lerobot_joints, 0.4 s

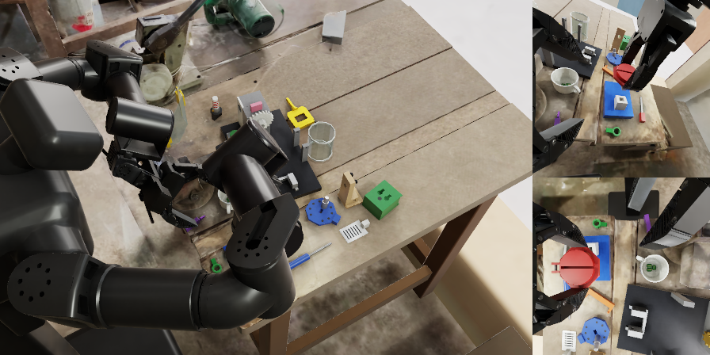R joints -113 -36 111 -122 -63 68 30, 385 -121 93, 4 1 -100, 100 5 4, 72. L joints -55 31 -69 -141 98 88 73, 319 -23 96, 59 -39 -70, -80 -18 -57, 100. Camera 103 -640 1211, 27 47 -84, 87 -49 0
{"right_j1.pos": -113.4, "right_j2.pos": -36.2, "right_j3.pos": 111.4, "right_j4.pos": -121.6, "right_j5.pos": -63.4, "right_j6.pos": 68.4, "right_j7.pos": 30.4, "right_grip.pos": 70, "left_j1.pos": -55.1, "left_j2.pos": 31.2, "left_j3.pos": -69.2, "left_j4.pos": -140.7, "left_j5.pos": 97.7, "left_j6.pos": 88.4, "left_j7.pos": 72.6, "left_grip.pos": 97}

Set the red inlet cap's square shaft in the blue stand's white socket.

{"right_j1.pos": -111.1, "right_j2.pos": -36.2, "right_j3.pos": 112.4, "right_j4.pos": -121.8, "right_j5.pos": -63.4, "right_j6.pos": 68.0, "right_j7.pos": 28.9, "right_grip.pos": 31, "left_j1.pos": -62.7, "left_j2.pos": 31.1, "left_j3.pos": -75.2, "left_j4.pos": -140.2, "left_j5.pos": 98.8, "left_j6.pos": 87.6, "left_j7.pos": 66.5, "left_grip.pos": 97}
